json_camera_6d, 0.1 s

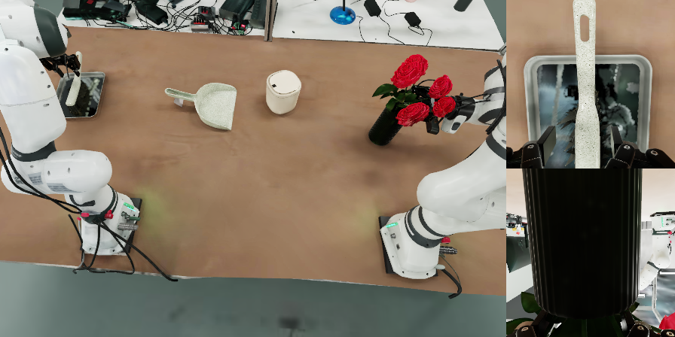R 533 -244 1026, -99 -16 7, -17 88 -45, 75. L -788 -405 1235, 0 42 91, 100 -5 3, 60. Camera 1030, 1 -45 -89
{"right": {"position": [0.533, -0.244, 1.026], "rotation": [-0.013, 0.453, 0.891, -0.170, 0.878, -0.448], "gripper": 0.075}, "left": {"position": [-0.788, -0.405, 1.235], "rotation": [-0.059, -0.906, 0.419, 0.998, -0.053, 0.026], "gripper": 0.060}}

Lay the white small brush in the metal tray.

{"right": {"position": [0.560, -0.240, 1.024], "rotation": [-0.013, 0.452, 0.892, -0.167, 0.878, -0.448], "gripper": 0.075}, "left": {"position": [-0.783, -0.419, 1.177], "rotation": [-0.051, -0.896, 0.442, 0.999, -0.041, 0.033], "gripper": 0.060}}
